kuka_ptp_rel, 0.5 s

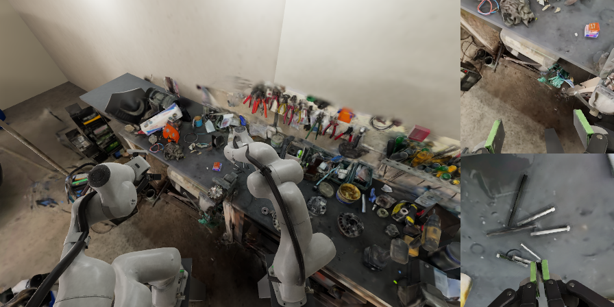R joints 25 41 -10 -92 3 134 -121, 684 -124 61, 6 -7 -100, 68 73 -1, 9. L joints 5 -62 5 -160 0 127 10, 356 357 399, 50 0 -86, -1 -100 -1, 88. Camera -125 -31 1152, 63 -1 -78, -4 -100 -2

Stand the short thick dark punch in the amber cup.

R: PTP_REL {A1 -3.10, A2 -2.14, A3 -0.57, A4 0.63, A5 8.73, A6 -6.55, A7 10.16}
R: GRIP(0.0)
